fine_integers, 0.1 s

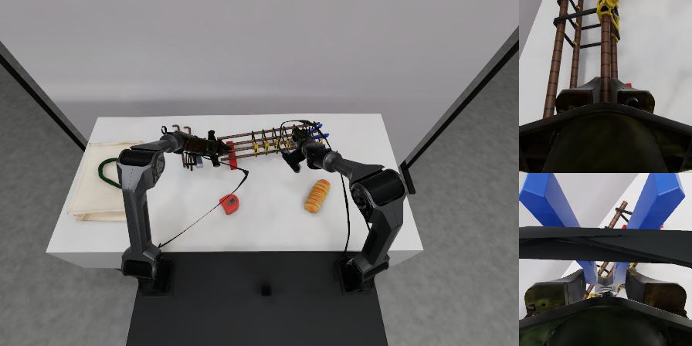R 456 -171 201, 78 0 -63, -49 -63 -61, 43. L 467 116 110, 32 -66 -68, -95 -19 -26, 12. Camera -161 3 1003, 51 -1 -86, -1 -100 1
45623,-17057,20143,-22953,10911,-10901,4281,46747,11569,10955,19388,-17797,10711,1196

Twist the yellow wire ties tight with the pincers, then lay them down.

45261,-17730,19681,-21258,13577,-9938,0,46723,11567,10957,19395,-17802,10700,0
